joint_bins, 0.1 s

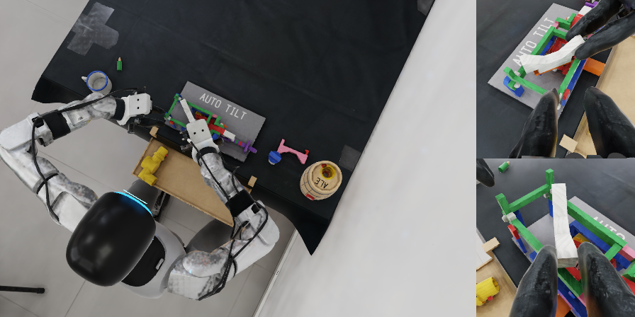R joints -55 -35 62 -8 64 29 -20, 309 66 82, 54 67 -51, 78 -63 -1, 18. L joints -30 83 -42 -10 -59 10 -31, 281 145 118, 41 -69 -60, -85 -52 2, 22. Camera 101 -177 1220, 16 9 -98, 49 -87 0

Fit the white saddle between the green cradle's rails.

131 133 127 126 130 129 113 54 128 128 128 128 128 128 128 70
